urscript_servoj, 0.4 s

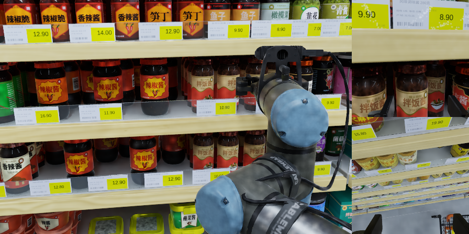R joints -73 -54 -112 -78 83 16, 371 -458 -124, 49 1 -87, -1 -100 -2, 88. L joints -48 -44 -127 -9 45 0, 419 343 84, 100 -7 2, -7 -100 1, 69. Camera -376 527 236, 96 2 -29, 2 -100 -1
servoj([-1.2707, -0.9359, -1.9486, -1.3568, 1.4563, 0.2792]) # right
rq_move(0) # right
servoj([-0.8410, -0.7732, -2.2108, -0.1599, 0.7904, -0.0041]) # left
rq_move(54) # left

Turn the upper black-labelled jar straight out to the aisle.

servoj([-1.2184, -0.8848, -2.1801, -0.0782, 1.0109, -0.0058]) # left
rq_move(53) # left
